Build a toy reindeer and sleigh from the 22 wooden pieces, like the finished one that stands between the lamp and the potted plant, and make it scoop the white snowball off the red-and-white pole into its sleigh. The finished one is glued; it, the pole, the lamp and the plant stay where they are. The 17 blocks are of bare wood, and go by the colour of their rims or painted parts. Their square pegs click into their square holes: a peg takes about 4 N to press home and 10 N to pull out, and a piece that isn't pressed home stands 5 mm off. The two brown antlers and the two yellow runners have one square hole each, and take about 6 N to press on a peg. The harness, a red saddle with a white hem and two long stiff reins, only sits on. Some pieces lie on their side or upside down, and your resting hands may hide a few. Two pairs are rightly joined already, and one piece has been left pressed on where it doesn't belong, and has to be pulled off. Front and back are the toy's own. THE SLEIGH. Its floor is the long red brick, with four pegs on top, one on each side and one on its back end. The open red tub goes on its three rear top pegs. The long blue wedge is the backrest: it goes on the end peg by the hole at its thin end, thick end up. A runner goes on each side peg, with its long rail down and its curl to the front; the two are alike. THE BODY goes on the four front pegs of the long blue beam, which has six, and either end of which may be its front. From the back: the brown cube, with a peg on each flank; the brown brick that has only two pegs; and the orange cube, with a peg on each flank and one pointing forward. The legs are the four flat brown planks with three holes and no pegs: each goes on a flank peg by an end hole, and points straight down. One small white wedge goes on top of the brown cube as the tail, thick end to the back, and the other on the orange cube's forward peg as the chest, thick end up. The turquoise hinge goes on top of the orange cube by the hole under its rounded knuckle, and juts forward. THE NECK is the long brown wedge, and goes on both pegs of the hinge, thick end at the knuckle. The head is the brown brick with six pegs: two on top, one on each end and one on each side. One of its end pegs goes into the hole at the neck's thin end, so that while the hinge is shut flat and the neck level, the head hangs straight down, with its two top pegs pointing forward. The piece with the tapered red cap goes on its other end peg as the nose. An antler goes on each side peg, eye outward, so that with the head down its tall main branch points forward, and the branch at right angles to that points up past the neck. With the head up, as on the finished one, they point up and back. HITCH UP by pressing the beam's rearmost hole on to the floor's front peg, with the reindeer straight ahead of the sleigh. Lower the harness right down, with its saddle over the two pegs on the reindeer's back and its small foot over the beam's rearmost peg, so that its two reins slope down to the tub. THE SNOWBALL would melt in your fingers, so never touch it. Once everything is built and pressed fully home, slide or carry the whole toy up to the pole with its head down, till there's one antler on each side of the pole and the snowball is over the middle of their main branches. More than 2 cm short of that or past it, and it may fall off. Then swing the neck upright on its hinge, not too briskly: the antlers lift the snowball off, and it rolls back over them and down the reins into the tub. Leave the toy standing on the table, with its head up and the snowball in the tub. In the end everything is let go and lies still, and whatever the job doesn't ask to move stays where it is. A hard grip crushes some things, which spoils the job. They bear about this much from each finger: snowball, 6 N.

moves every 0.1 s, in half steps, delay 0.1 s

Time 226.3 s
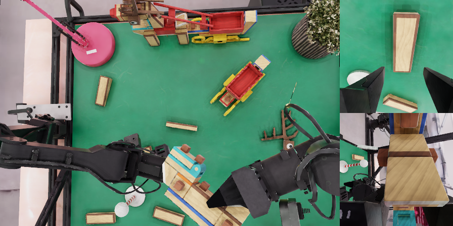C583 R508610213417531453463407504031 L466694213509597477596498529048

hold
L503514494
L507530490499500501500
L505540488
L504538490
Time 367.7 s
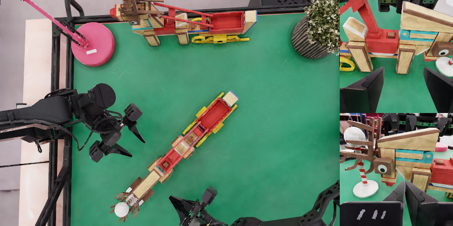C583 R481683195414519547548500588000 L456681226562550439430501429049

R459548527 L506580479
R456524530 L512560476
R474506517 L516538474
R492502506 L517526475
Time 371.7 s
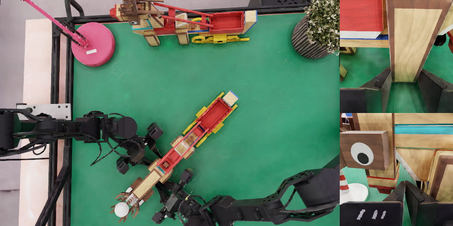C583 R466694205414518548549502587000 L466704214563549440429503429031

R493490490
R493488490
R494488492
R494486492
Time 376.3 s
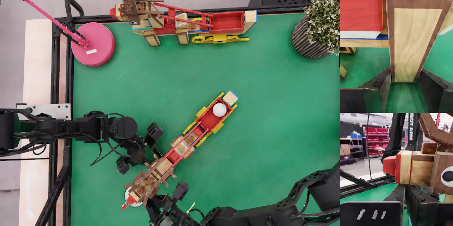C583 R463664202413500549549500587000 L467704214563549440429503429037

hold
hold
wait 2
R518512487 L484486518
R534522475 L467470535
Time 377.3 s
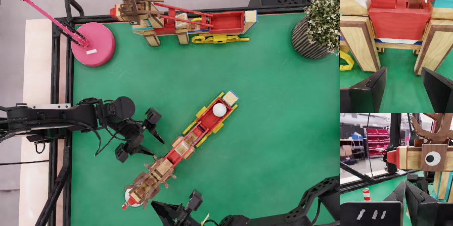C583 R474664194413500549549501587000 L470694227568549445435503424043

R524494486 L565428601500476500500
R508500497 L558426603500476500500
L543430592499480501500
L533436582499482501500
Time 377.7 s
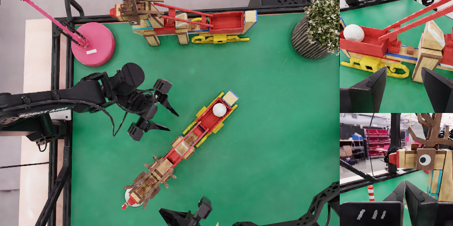C583 R478663191413499549549501587000 L483680247575549456449502414043

L521448566500486500500
L513458553500488500500
L507478528500494500500
L502492510
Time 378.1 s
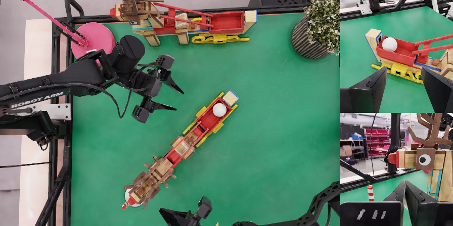C583 R478663192413499549549501587000 L487671259579549463457502410043

hold
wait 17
R500500500500500500540
R500502500501500499540
R500500500500500500540
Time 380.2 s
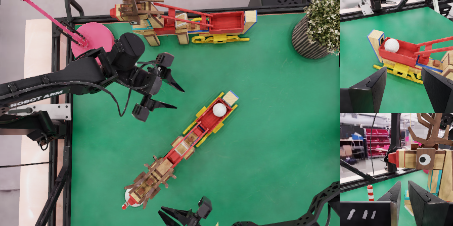C583 R478663192413499549549500587019 L487670259579549463457502410043

R500500500500500500520
R500500500500500500507
hold
hold
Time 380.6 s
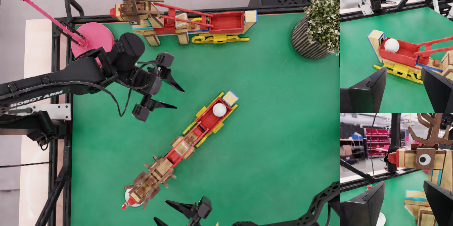C583 R478663192413500549549500587049 L487670259579549463457502410043

hold
hold
hold
hold
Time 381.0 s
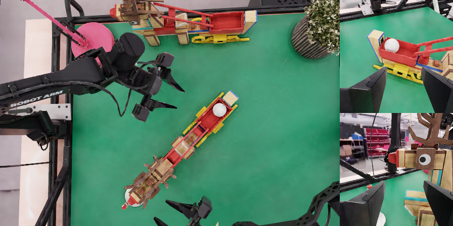C583 R478663192413500549549500587049 L487670259579549463457502410043

hold
hold
hold
hold
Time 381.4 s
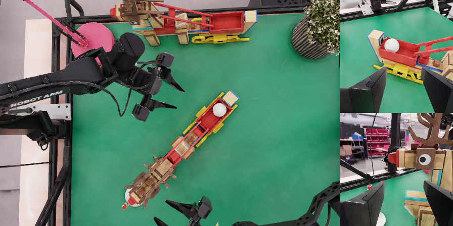C583 R478663192413500549549500587049 L487670259579549463457502410043

hold
hold
hold
hold
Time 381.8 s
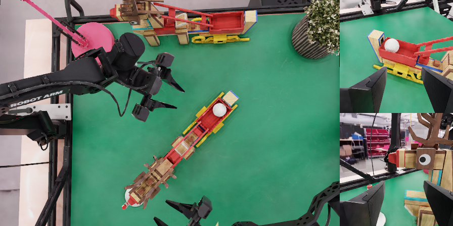C583 R478663192413500549549500587049 L487670259579549463457502410043

done
